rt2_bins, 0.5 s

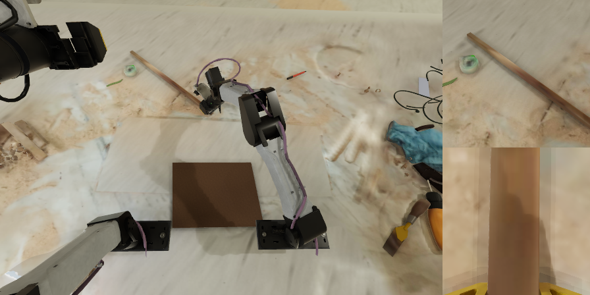R 548 43 24, 31 39 -87, 75 -67 -3, 19. L 339 279 487, 90 2 -44, 4 -100 3, 94. Camera 6 -4 708, 44 -3 -90, -1 -100 3

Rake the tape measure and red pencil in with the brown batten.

0 117 134 125 126 129 154 255 128 111 142 125 115 59 0
